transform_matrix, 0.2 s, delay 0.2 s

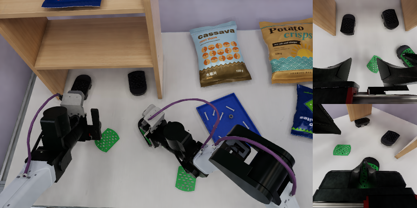R 321 108 40, 59 77 -23, 79 -61 -1, 7. L 316 290 84, 81 -3 -59, -5 -100 -1, 83. Camera -14 -12 852, 46 9 -88, 4 -100 -8
right matrix: 0.153 0.790 0.593 0.321 0.179 -0.613 0.770 0.108 0.972 -0.012 -0.235 0.040; gripper: 0.007
left matrix: 0.586 -0.047 0.809 0.316 -0.032 -0.999 -0.035 0.290 0.810 -0.005 -0.586 0.084; gripper: 0.083

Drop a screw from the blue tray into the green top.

right matrix: 0.140 0.785 0.603 0.322 0.164 -0.619 0.768 0.109 0.976 -0.008 -0.216 0.047; gripper: 0.022
left matrix: 0.586 -0.048 0.809 0.316 -0.032 -0.999 -0.036 0.290 0.810 -0.005 -0.587 0.084
